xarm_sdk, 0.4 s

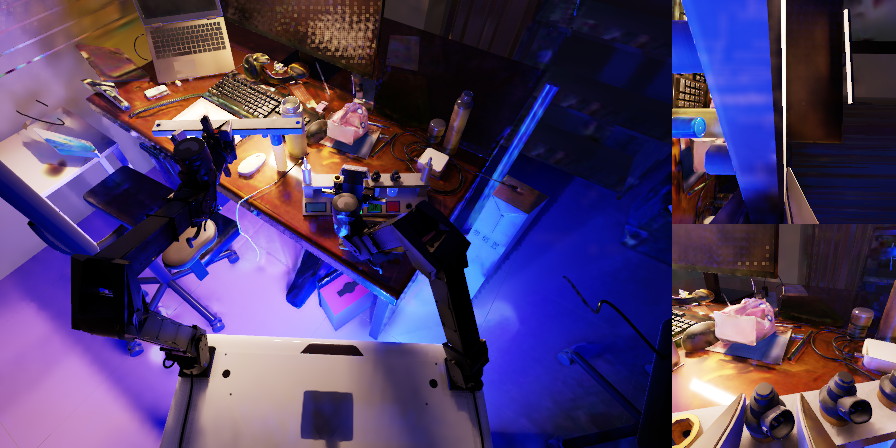R 472 -58 108, 99 -16 -6, -16 -99 0, 36. L 460 249 285, 99 -10 -1, 1 1 100, 17. Camera -177 -36 839, 56 3 -83, 5 -100 -1
right.set_servo_cartesian([472.3, -58.1, 107.7, 175.9, -86.5, -4.8])
right.set_gripper_position(353)
left.set_servo_cartesian([460.2, 248.6, 285.5, 90.3, 0.5, 84.1])
left.set_gripper_position(164)

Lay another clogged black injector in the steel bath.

right.set_servo_cartesian([473.4, -56.5, 110.2, 175.4, -86.5, 3.5])
right.set_gripper_position(344)
left.set_servo_cartesian([460.2, 248.6, 285.3, 90.3, 0.6, 84.1])
left.set_gripper_position(0)
